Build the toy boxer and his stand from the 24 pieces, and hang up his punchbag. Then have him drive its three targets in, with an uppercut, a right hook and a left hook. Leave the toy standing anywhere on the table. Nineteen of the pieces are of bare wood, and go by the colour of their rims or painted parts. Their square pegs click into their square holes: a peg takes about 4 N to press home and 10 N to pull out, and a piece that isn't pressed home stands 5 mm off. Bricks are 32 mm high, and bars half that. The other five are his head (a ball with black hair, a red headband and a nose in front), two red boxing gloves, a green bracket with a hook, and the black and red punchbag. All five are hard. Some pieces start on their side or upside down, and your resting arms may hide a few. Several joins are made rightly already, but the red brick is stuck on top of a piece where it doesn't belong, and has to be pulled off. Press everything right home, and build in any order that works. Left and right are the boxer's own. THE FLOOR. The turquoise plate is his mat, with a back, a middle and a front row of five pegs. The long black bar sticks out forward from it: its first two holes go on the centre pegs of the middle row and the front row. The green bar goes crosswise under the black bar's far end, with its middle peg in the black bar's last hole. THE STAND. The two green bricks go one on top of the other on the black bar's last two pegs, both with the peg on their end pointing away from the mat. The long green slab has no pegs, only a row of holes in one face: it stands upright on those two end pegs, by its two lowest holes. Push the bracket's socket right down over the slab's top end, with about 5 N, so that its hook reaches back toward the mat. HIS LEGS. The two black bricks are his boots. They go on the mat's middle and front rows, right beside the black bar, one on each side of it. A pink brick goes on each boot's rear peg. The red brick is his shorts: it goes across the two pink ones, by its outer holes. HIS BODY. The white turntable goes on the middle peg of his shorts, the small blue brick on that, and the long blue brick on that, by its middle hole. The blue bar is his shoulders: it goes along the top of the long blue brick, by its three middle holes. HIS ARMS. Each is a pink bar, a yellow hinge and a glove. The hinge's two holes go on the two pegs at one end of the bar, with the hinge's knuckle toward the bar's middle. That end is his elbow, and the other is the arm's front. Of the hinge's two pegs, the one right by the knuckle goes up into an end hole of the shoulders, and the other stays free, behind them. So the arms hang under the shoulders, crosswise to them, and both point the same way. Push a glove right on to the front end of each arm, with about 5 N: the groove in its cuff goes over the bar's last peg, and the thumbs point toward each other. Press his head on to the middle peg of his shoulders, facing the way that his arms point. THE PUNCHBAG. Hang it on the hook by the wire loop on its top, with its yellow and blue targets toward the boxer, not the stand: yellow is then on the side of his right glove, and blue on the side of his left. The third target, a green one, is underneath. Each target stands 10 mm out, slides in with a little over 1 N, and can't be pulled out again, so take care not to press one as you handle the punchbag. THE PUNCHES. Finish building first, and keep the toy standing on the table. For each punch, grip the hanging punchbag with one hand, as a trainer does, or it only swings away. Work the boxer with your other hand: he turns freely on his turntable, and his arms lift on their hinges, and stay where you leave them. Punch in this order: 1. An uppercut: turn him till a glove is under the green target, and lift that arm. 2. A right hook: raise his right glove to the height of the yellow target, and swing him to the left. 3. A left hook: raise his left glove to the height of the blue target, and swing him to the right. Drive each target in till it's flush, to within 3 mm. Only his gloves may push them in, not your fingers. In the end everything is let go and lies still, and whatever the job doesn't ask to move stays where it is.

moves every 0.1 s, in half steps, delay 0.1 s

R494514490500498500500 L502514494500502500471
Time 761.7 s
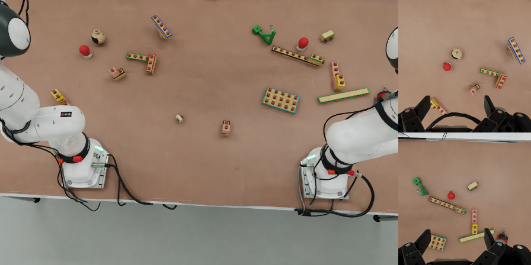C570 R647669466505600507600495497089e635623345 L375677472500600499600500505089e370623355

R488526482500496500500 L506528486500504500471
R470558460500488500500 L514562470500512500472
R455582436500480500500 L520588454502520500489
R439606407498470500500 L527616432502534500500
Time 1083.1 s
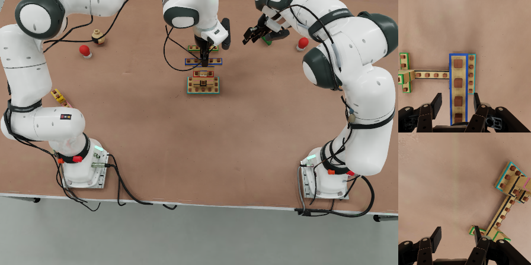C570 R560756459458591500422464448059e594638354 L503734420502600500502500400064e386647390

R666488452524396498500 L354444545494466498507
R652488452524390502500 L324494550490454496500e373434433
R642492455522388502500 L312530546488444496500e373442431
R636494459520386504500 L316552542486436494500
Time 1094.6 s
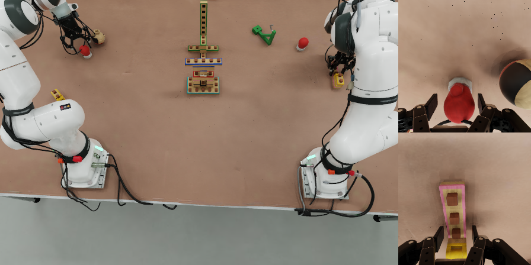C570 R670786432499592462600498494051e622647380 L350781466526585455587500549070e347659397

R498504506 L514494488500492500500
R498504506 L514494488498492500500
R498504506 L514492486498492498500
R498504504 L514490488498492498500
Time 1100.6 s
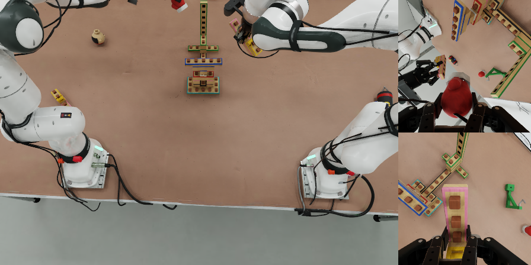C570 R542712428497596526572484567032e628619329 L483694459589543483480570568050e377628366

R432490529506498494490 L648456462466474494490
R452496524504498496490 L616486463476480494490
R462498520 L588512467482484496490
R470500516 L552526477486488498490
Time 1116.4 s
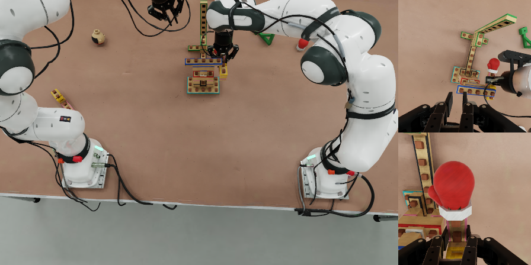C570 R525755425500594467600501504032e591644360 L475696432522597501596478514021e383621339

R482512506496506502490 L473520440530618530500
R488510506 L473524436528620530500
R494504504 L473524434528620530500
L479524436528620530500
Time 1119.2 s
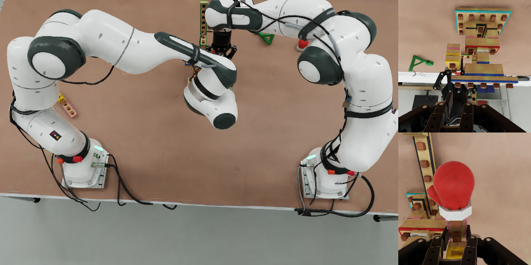C570 R522757426498593465600502501032e590646362 L517727405500550587400502499021e412637359

L512494514506502504500
L512494510506504504500
L512496510506504504500
L510496510506502504500
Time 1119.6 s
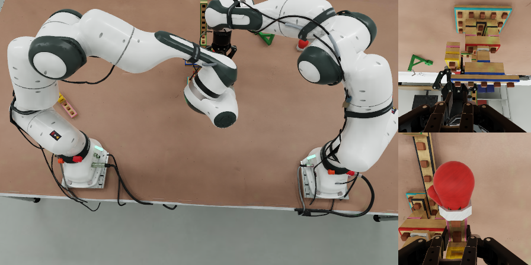C570 R522757426498593465600502501032e590646362 L517726406500549587400501499021e413637360

L510498510506502504500
L508500506
L508502504
L506502502
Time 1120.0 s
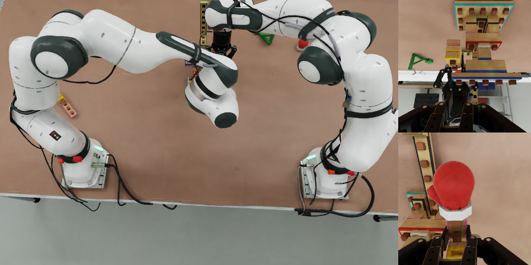C570 R522757426498593465600502501032e590646362 L518726407500547588400500500021e413638360

hold
hold
L498496500
L498496500
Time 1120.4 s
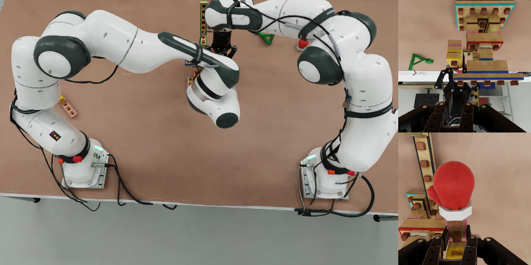C570 R522757426498593465600502501032e590646362 L519726407499547588400499500021e414639361

L498496498
L498496498
L498496498
L496496500
L496496500
L496496500
L496496500
L496496500
L496496500
L496498500
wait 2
L496502500
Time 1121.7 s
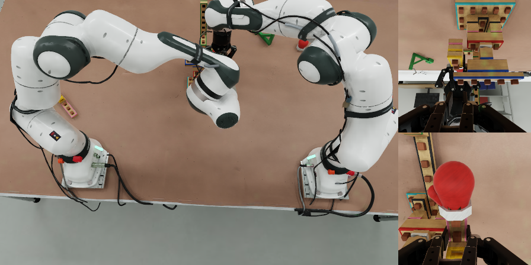C570 R522757426498594465600502501032e590646362 L519726407500547588400500500021e414638361

L496502498
L496506508
L496508518
L496516534
L498524548500502498500
L503530556
L507538558
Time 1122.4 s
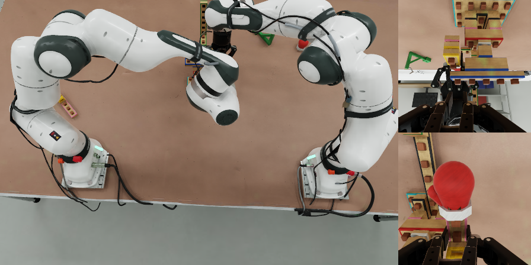C570 R522757426498594465600502501032e590646362 L518726411498546589400499499021e414639362

L509540550
L510540540
L514536526
L516532518
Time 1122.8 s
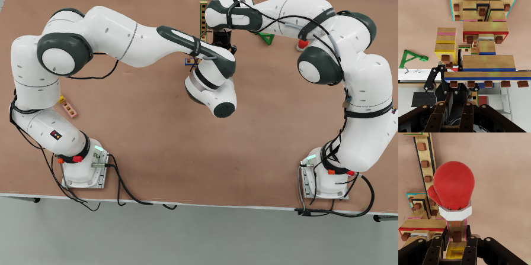C570 R522757426498594465600502501032e590646362 L517729419498545589400499499021e413639364

L518526510
L518522506
L518520504
L518520504
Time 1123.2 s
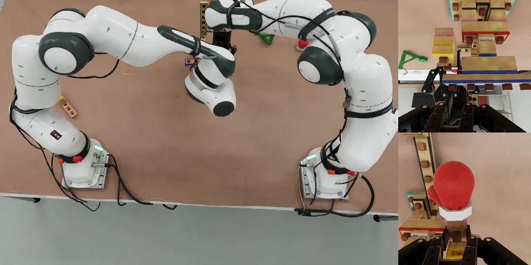C570 R522757426498594465600502501032e590646362 L516730420499545589400499499021e414640365

L518520504
L518520504
L514518504
L510514504
L508512502496498498479
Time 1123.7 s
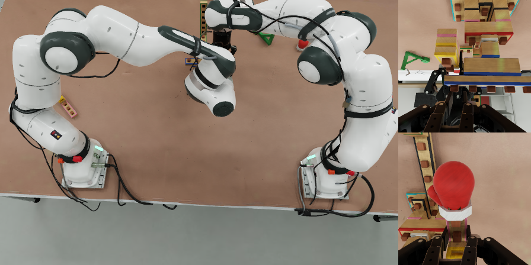C570 R522757426498594465600502501032e590646362 L518731421500545589400499501021e414640365

L506512500496498498479
L502510498498500500481
L496512496
L494510494
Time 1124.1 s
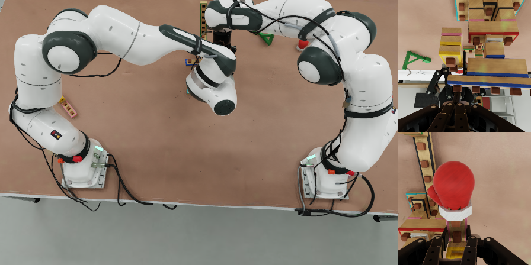C570 R522757426498594465600502501032e590646362 L519731421501546589400500501000e414641366

L494510494
L494510494
L494510494
L494510494
L494510494
L494510494
L494510494
L494510494
L494510494
L494510494
L494510494
L494510494
L494510494
L494510494
L496500496
L500490500500500500500
L498488500
L494486502
L492486502
L490486504
L490488502
L490492500
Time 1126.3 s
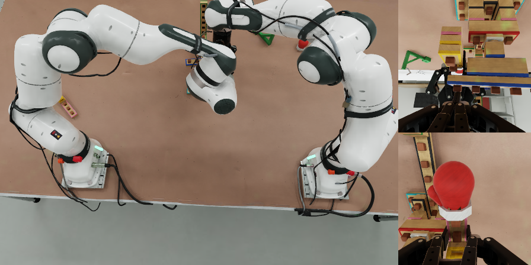C570 R522757426498594465600502501032e590646362 L519731422501546589400501501000e414641366

L492492498
L492492496
L492492496
L492492496
L492492496
L492492496
L492492496
L492492498
L492494498
L492494498
L494494498
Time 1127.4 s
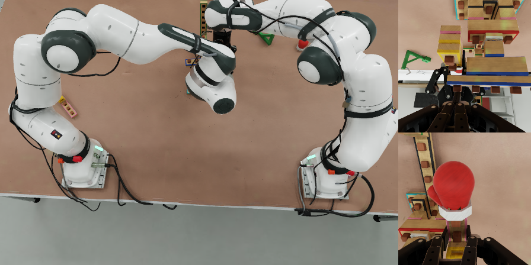C570 R522757426498594465600502501032e590646362 L519731422501546589400501501000e414641366

L496496498
L498496500
L498498500
hold
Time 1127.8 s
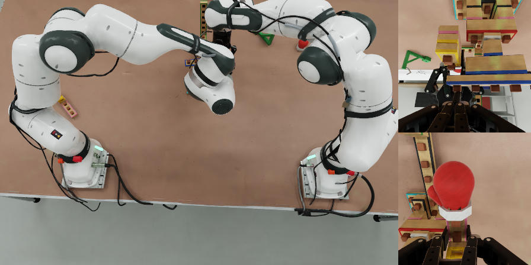C570 R522757426499594465600502502032e590646362 L518731422502546589400500502000e413640366

hold
R496500500500496498490
R492500502502490496490
R488498504502486496490
R486498502500484496490
R486500502500486498490
R488500504498486498490
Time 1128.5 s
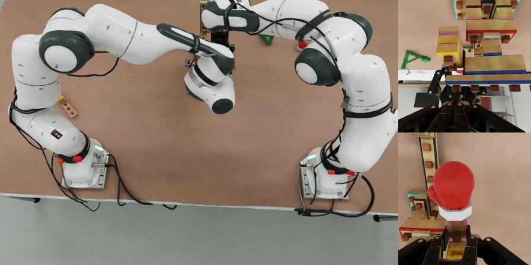C570 R521757427502594466600500507032e589648362 L518731422501546589400501501000e413640366

R494500502498490498490
R496500500498494498490
hold
hold
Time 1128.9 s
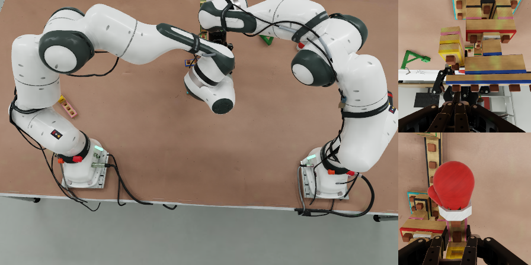C570 R520757428505594467599499512032e587650363 L518731422501546589400501501000e413640366

R500496496
R500496496
hold
hold
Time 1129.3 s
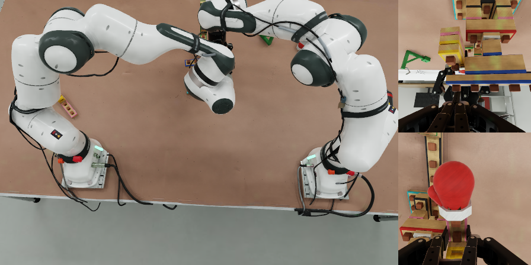C570 R520757427505594466599499512032e587650363 L518731422501546589400501501000e413640366

hold
hold
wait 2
R500500502
R498498500
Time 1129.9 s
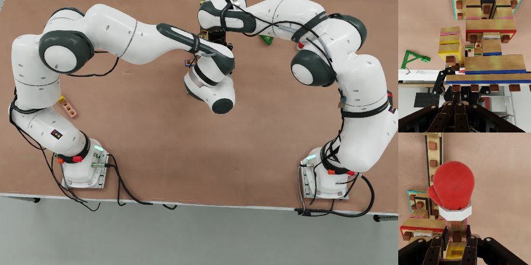C570 R520757427505594466599499512032e587650363 L518731422501546589400501501000e413640366

R496496500
R492494500
R492494500
R494494500
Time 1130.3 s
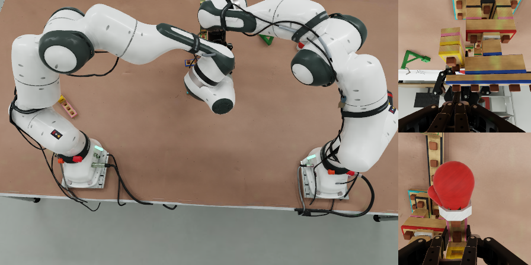C570 R519756427505594466599499513032e587650363 L518731422501546589400501501000e413640366

R496496500
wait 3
R498498500
hold
hold
R498498500
hold
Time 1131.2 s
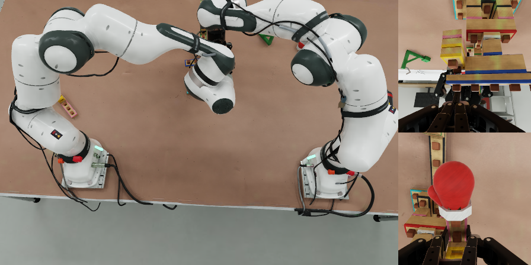C570 R519755427505594466599499513032e587650363 L518730422501546589400501501000e413640366

hold
R500498500
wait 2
R500496500
hold
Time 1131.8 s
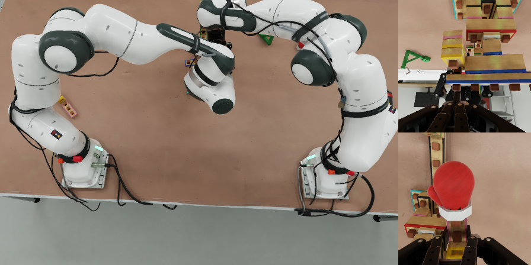C570 R519755427505594466599499512032e587650363 L518730422501546589400501501000e413640366

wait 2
R500496498
R500496498
R500496498
R500496498
R500494498
R500494498
R500494498
R500494498
R500494498
R500494498
R500494498
R500494498
R500494498
R500494500
R502496500
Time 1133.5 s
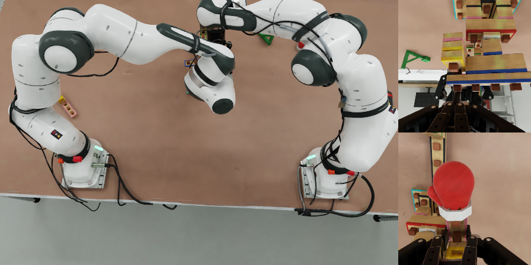C570 R518754427505594466599499512032e587650363 L518730422501546589400501501000e413640366

R502498500
R502498500
R502498500
R502498500
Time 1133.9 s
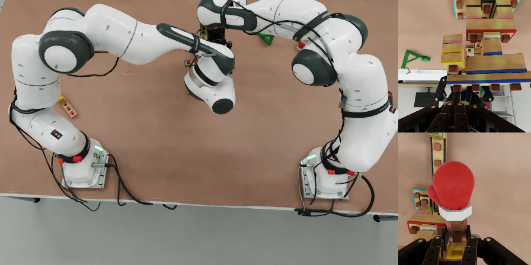C570 R518753427505594466599499512032e588650363 L518730422501546589400501501000e413640366

R500496500
R500496500
hold
hold
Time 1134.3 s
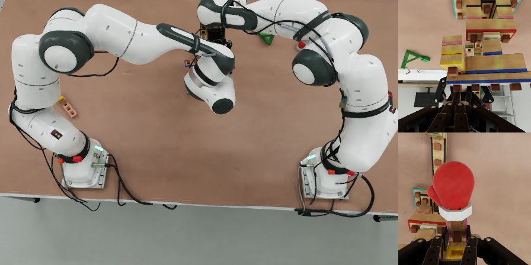C570 R518752427505594466599499512032e588649363 L518730422501546589400500501000e413640366

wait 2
R502496500 L500504500
R500494500 L500508500
R500490500498498500490 L500512500498500500500
R500488498496498502490 L498516498
R500486498494498498490 L498518498
R500486498492500496490 L498522498
R500484500494500494490 L496524500496500502500
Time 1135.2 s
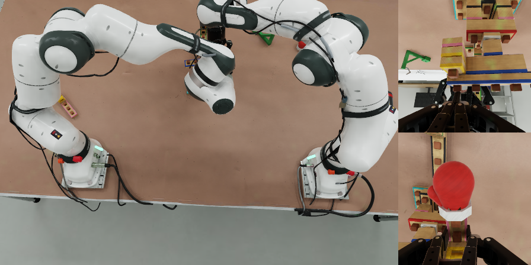C570 R519751427506594466599499513032e588649363 L518730422501546589400501501000e413640366

R500484502498500492490 L496526500
R498484504502498496490 L496526502
R496482506506498498490 L496526502
R494482504506498502490 L496528500
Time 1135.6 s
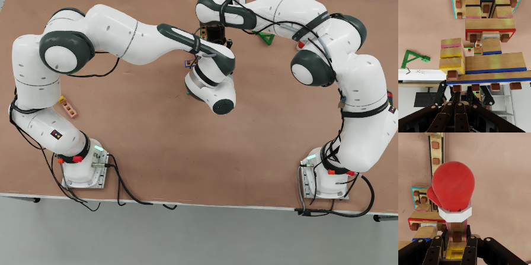C570 R519750427508593465599496513032e587650363 L518730422501546589400500501000e413640366

R494482504506500506490 L496528500
R492484502502500510490 L496528500
R492484500500500512490 L498528498
R494486496494500512490 L498528498
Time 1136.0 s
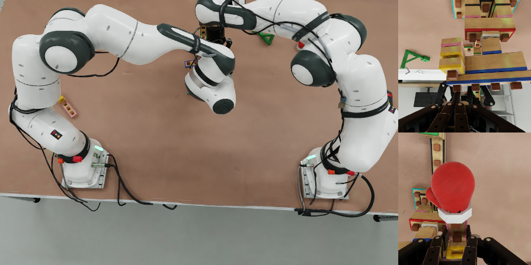C570 R519750427508594466599496513032e587650363 L518730422501546589400500501000e413640366

R494488494490500512490 L498528498
R496488494490500508490 L498528498
R496488492488500504490 L498528498
R496488494492498504490 L496526500
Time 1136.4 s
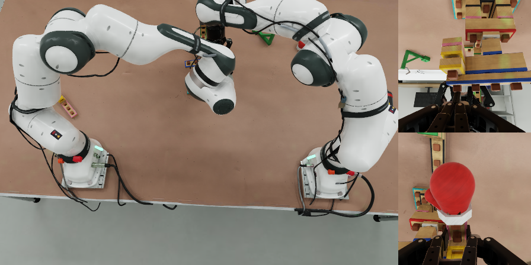C570 R519750427507594466599497512032e587650363 L518730422501546589400500501000e414640366

R496488496498498504490 L496526500
R494488496 L496526500
R496488496 L496526500
R496488496 L496526500
R496488496 L496526500
R496488496 L496526500
R496488496 L496526500
R496488496 L496526500
R496488496 L496526500
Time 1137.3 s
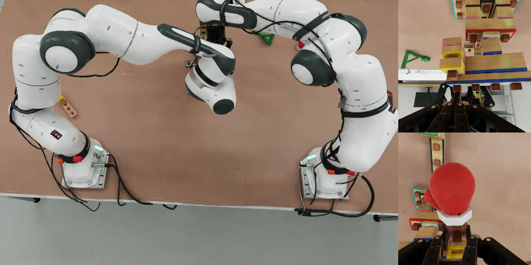C570 R519750427507594465599497512032e587650363 L518730422501546589400500501000e414640366

R496490496 L496526500
R496492494 L494526500
R496494494 L494526502
R496498492 L494526502
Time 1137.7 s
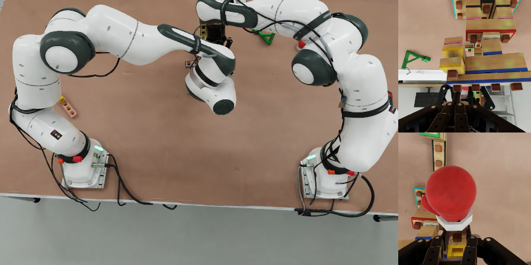C570 R519748428507594466599498513032e588650363 L519730421501546589400500501000e414640366

R496500492 L494526502
R498504490 L494526504
R498504490 L494526504
R498504490 L494526504
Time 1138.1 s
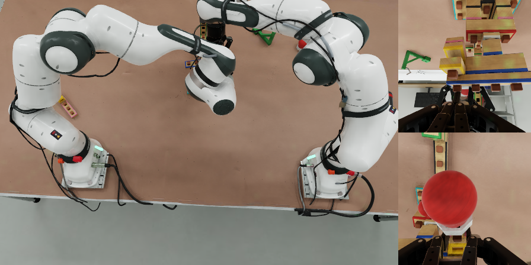C570 R519748428506594466599499513032e588649363 L519730421501546589400500501000e414640366

R498502496 L496512502498500500500
R500500500500500500490 L500500500
R500502500494500500490 L500496500
R500502500490500500490 L500490500
R500506502482500498490 L500488500
R500510508478500498490 L498484500
R498518520478500498490 L498486500
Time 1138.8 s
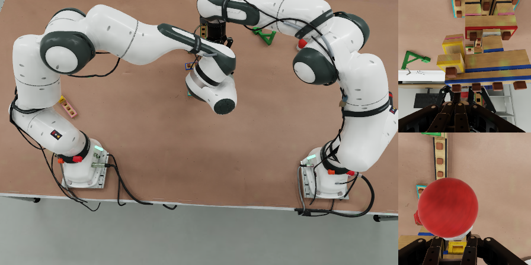C570 R519746425506592460599499513032e588650364 L519730421500546589400500501000e414640365

R496530532482500498490 L498486500
R496536534488500498490 L498486500
R494536534 L498486500
R494532532500502498519 L498486500
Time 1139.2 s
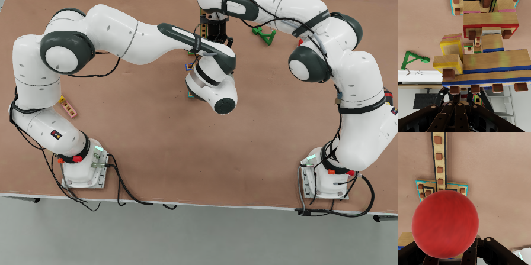C570 R519745424506587451599501514032e588655369 L519730421500547588400499500000e414640365

R494528530502502498519 L498486500
R496526528504502498519 L498486500
R500528528504502498513 L498488500
R502536526 L498490500
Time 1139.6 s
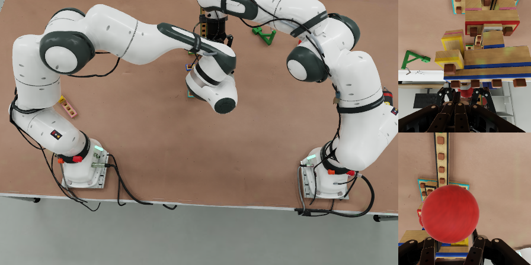C570 R518744425506587451599502514050e587657370 L519729421500547588400500500000e414640365

R504538520 L496496498
R502532514 L496500498
R500520510 L496504498
R498506506 L496504498
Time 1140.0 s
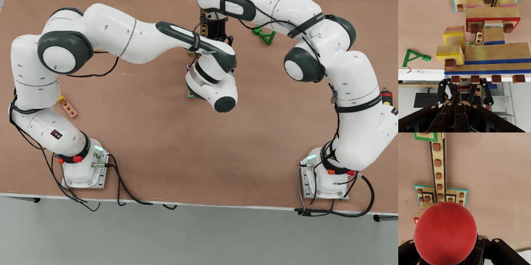C570 R519748428506587451599500513050e587660372 L519728422501547588400500501000e413640365

R498494502 L496504498
R500490500 L496502498
R502492498
R502496496
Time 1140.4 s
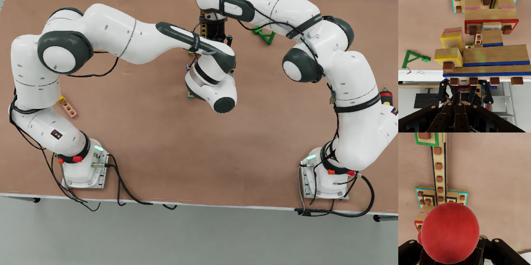C570 R518749429506587451599500513050e586661372 L519729421501547588400500501000e413640365

R504496494
R504496494
R506496494
R506498494
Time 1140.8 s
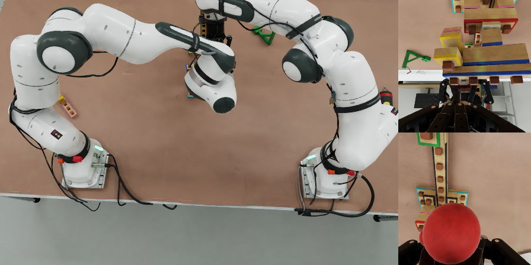C570 R518749429506587452599500513050e586661372 L518728421501547588400499501000e413639365

R506498494
R506500496
R504500498
R502502498
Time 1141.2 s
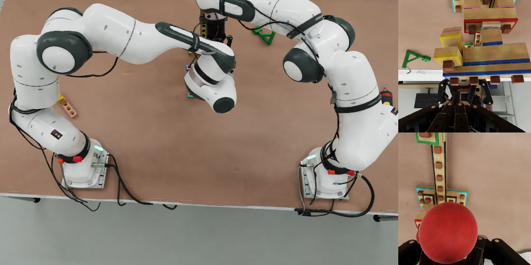C570 R519749428506587452599500513050e586660372 L518728421501547588400499501000e413639365

hold
hold
hold
hold
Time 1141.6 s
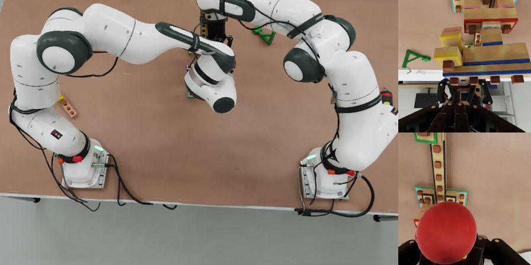C570 R519749428506587452599500513050e586660371 L518728421501547588400500501000e413639365

hold
R500494502 L502496496
R500488502 L502490492
R500466500 L496474476500500498540
R500444498 L492456462500498496540
R504400494 L446452453494492484540
R508362490 L401452451490486472540
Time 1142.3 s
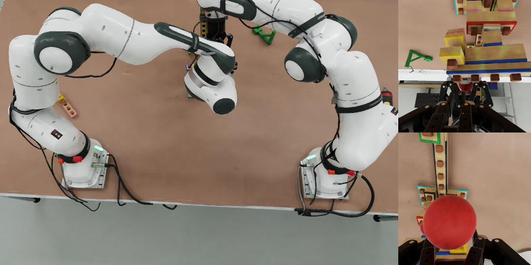C570 R519745428506588452599501513050e587658371 L519726418502548588400502501022e410637363

R552364505506514494528 L356470461486480458529
R594382521514528492528 L322484476483474450516
R642438535520548488527 L300498490479464442500
R670486536524562488515 L288504498475456436500
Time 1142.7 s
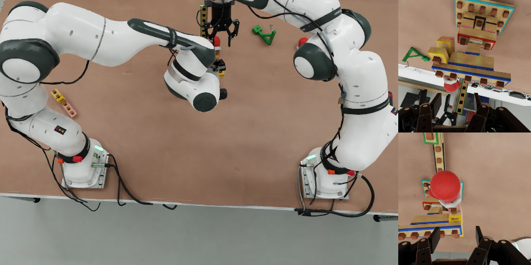C570 R525726430504590456600498505070e592649366 L503725410505559581403523489058e397627349

R680528530526576490500 L304504516473446428500
R680550520528584492500 L326498530471440422500
R668556512528590498500 L362498549467434420500
R658554508528594502500 L393506563459432420500
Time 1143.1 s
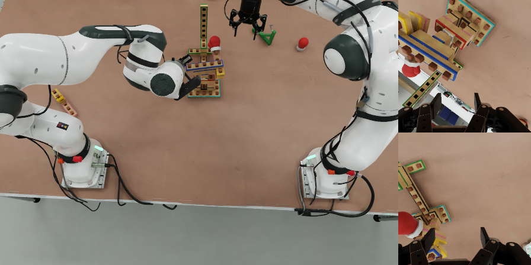C570 R550729440494596471594495467078e606633356 L475730413507571570424550458058e383621322

R648546508526596506500 L411516575453428424500
R642540513524598510500 L419526583447426427500
R634534519520598518500 L417532587445424433500
R628532523518598524500 L415538585441424437500
